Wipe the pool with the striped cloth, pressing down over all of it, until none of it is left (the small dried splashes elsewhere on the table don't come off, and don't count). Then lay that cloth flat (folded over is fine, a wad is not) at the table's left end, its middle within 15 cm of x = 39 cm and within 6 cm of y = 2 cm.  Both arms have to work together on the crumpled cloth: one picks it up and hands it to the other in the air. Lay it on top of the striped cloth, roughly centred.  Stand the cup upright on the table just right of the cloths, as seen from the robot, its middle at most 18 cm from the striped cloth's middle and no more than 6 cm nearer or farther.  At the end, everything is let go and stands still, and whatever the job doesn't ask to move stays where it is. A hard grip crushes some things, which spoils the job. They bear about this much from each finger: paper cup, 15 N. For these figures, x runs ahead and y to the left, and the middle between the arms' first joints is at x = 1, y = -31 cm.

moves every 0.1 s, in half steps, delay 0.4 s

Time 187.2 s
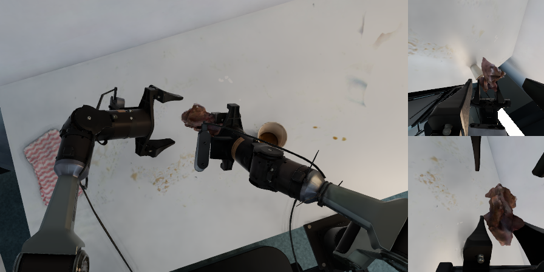C576 R507715309456570557509440580051 L488710312570569521523451584096

L523518519
L519516516
L513512512
L511508511
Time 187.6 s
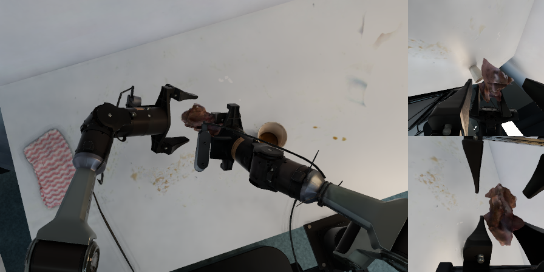C576 R507715309456570557509440580051 L495715315570569521523451584096

L512508513
L512510513
L512512513
L509510511
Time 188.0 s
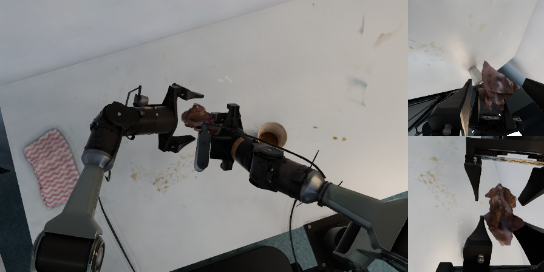C576 R507715309456570557509440580051 L498718316570569521523452584096

L506504509503498501460
L501500508503498501460
L500498506503498501460
L500500504503498501460
